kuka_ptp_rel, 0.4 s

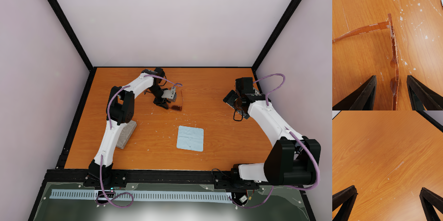R joints 2 80 57 -37 15 42, 340 -337 148, 49 -25 -84, -66 -74 -17, 94. L joints -25 146 123 -65 31 81, 418 16 26, -17 -48 -86, -96 29 3, 44. Camera -113 2 846, 51 2 -86, 2 -100 -2

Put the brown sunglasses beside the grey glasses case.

L: PTP_REL {A1 -0.01, A2 -0.05, A3 -0.05, A4 -0.12, A5 -0.15, A6 0.17}
L: GRIP(30.0)
